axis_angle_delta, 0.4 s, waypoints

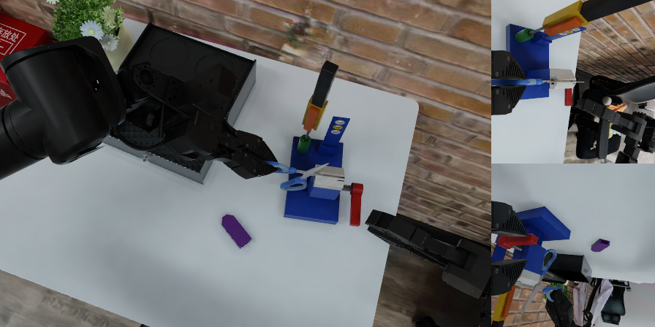R 408 -123 104, 23 91 -35, -5 37 93, 31. L 419 78 151, 17 -71 -68, -97 -24 1, 7. Camera 174 15 771, 35 14 -93, 38 -93 0

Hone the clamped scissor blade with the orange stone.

right position: 2.9 2.6 6.4; rotation: 0.18 0.93 -0.31 25.0; gripper: 3.2
left position: 0.0 0.0 0.0; rotation: -0.63 0.47 -0.62 0.1; gripper: 0.0
